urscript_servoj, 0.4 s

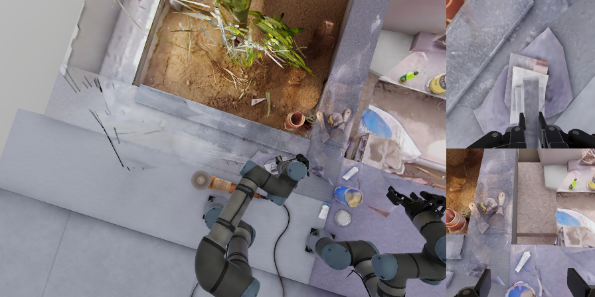R joints -71 -53 -111 -77 81 15, 379 -360 425, 50 1 -87, 2 -100 0, 87. L joints -106 -80 -124 -65 90 35, 331 69 153, 0 0 -100, -78 -63 0, 17. Camera 282 353 1422, 5 2 -100, 30 -95 0
servoj([-1.2433, -0.9306, -1.9412, -1.3388, 1.4196, 0.2616]) # right
rq_move(2) # right
servoj([-1.8524, -1.3994, -2.1702, -1.1427, 1.5719, 0.6030]) # left
rq_move(205) # left

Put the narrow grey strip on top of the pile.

rq_move(0) # right
servoj([-1.8564, -1.4167, -2.1948, -1.1006, 1.5717, 0.6024]) # left
rq_move(255) # left
